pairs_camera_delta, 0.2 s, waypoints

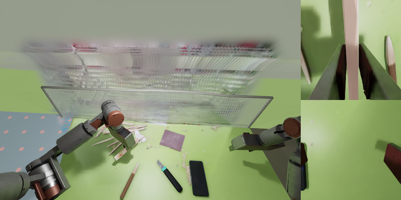R 431 233 683, 0 51 86, 100 2 0, 84. L -131 260 789, 15 77 62, 74 32 -59, 12. Base. Camera 814, -1 -71 -71

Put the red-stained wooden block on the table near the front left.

R: position x=+0 y=+0 z=+0 | L: position x=-9 y=+5 z=-5 rotation rx=-2.1 ry=+3.7 rz=+1.6 grip=-12
